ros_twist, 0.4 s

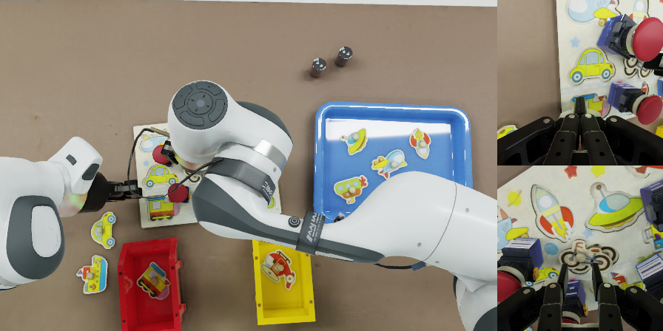R 531 94 43, -10 14 -99, -33 -94 -10, 30. L 480 213 49, 4 -42 -91, 11 -90 42, 1. Camera 423 -11 867, 14 0 -99, 0 -100 1

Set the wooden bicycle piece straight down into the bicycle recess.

right_twist: {linear: {x: -0.001, y: 0.000, z: -0.013}, angular: {x: 0.00, y: 0.00, z: 0.00}}
right_gripper: {position: 0.030}
left_twist: {linear: {x: 0.000, y: 0.000, z: 0.000}, angular: {x: 0.00, y: 0.00, z: 0.00}}
left_gripper: {position: 0.000}
